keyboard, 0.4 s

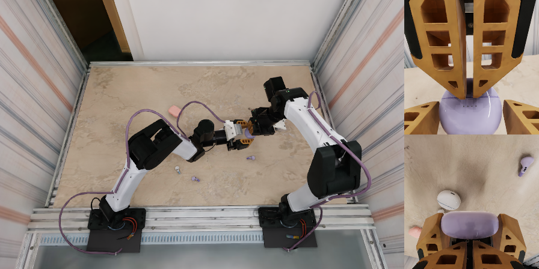R 182 799 464, -38 92 9, 16 16 -97, 3. L 177 830 468, 98 1 18, 17 16 -97, 49. Camera 939, 0 87 49, 100 0 0

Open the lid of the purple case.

R> d4 f5 w1 k1 x1 L> f2 x43
